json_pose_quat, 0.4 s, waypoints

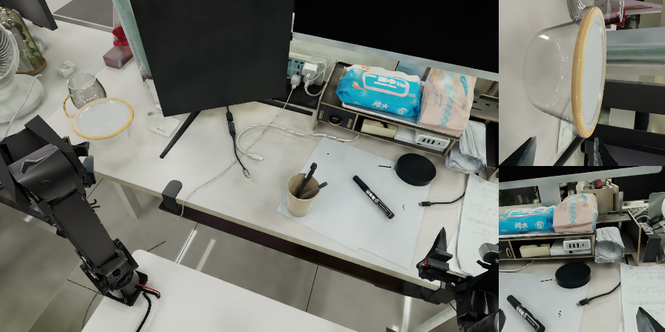R 246 -291 179, 100 7 -4, 6 -99 -8, 88. L 236 549 83, 90 33 -28, 28 5 96, 39. Camera -137 -28 726, 58 23 -78, 36 -93 0
{"right": {"position": [0.246, -0.291, 0.179], "rotation": [0.051, -0.721, 0.005, -0.691], "gripper": 0.088}, "left": {"position": [0.236, 0.549, 0.083], "rotation": [0.331, 0.474, 0.645, 0.500], "gripper": 0.039}}

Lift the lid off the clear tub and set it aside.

{"left": {"position": [0.236, 0.557, 0.082], "rotation": [0.354, 0.455, 0.655, 0.489], "gripper": 0.038}}
